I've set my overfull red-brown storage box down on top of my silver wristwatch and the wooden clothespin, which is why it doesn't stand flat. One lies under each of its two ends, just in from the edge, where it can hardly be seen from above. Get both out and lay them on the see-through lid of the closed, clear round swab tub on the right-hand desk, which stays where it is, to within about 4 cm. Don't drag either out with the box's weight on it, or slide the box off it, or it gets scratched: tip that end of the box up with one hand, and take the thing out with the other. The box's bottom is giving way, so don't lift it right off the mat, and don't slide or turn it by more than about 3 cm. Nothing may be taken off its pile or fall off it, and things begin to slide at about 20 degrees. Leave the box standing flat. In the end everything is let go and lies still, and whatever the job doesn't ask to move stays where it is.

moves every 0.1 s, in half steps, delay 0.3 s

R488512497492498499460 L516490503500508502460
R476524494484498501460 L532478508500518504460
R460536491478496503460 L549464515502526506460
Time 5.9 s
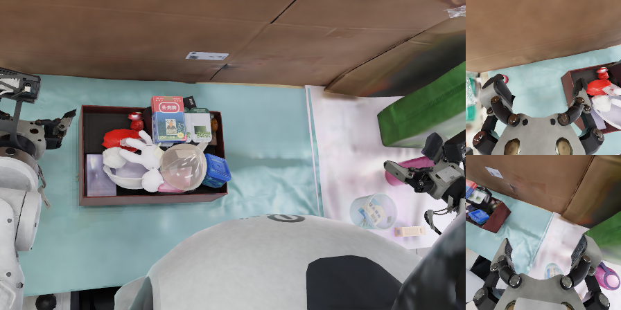C566 R658673294459554574588503546120e646639179 L487700305510560579599499488120e481651178

R452544491472494502460e548460505 L557458518501530508460
R462532494480494501460e546462505 L543466515502524506460
R463534488478492499473 L543464515502524506461
R457544487472494500489 L553462515500530506477
R460532491478494503500 L545464517502524504490
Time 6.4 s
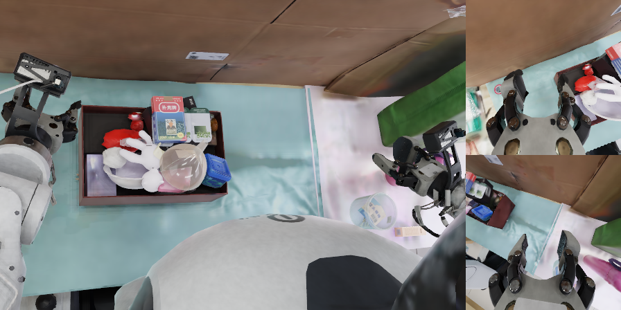C566 R650681293457566562587513547046e653635180 L497693308523561576595503469047e476653182

R462532494478494501500 L543464517502524506500
R458538493474496500500 L555462514499530508500
R462530496480496501500 L545462515504524506500
R468528496480498501500 L545464515504524506500
R464534494474500498500 L553462513500530506500
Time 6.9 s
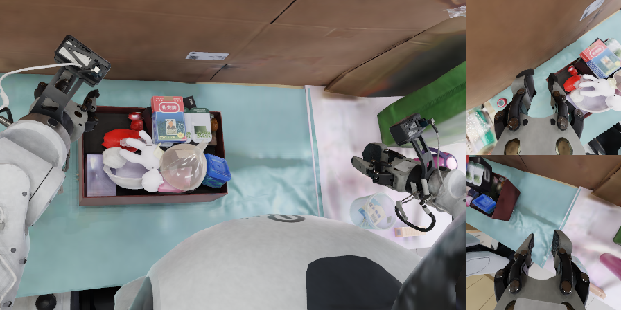C566 R640691290456579543586524545035e661632186 L509685311537564567584507447024e471656192

R470526496480498499500 L543464517502524504500
R474520498480500497500 L541466519502522506500
R476524496474504492500 L553466513499530508500
R476516498480500495500 L543466515504524506500
R482510499480504495500e533478554 L541468517504522506500
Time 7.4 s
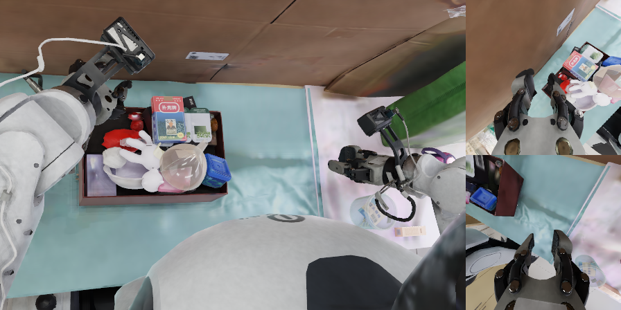C566 R633698288457586527587531538035e669631197 L521677314548566558570511430024e469658206

R486512499477508490500e538470565 L553466513499530508500
R490510499483504491500 L545468515502524506500
R492506499485506491500 L547470513504522506500e486486567
R492506499479512489500 L560472504504528506500e481480577
R492502503484508493500e524466562 L546478505506524506500
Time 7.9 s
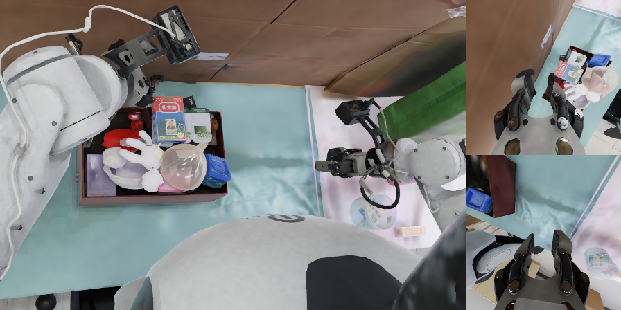C566 R629702287464593511591532528035e676627211 L533669318556569546551515415024e468659223

R494500506484508495500e520464559 L548484501508524507500
R500504498479512491500 L563486494508526507500
R498502504484510493500 L559484494508522505500e491478552
R495500508486512497500 L557490490510522505500e485478545
R496502504482516497500e498500536 L559498486514524507500
